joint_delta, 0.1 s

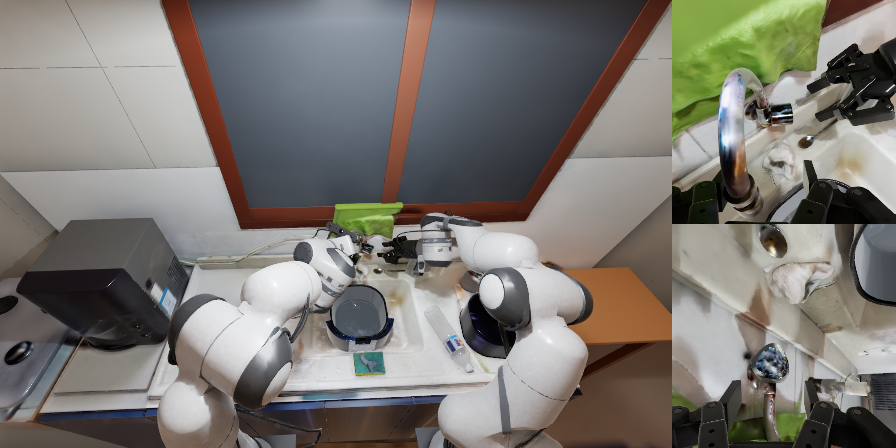R joints -28 27 30 -116 80 143 47, 680 -170 179, 44 73 -52, -87 50 -3, 57. L joints -44 9 9 -125 -75 177 75, 601 -24 270, 56 -44 -70, -62 -79 0, 59. Camera -89 55 1134, 70 -3 -72, -4 -100 0

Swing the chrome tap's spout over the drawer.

R509510495516479502538499 L389506572456677580229499
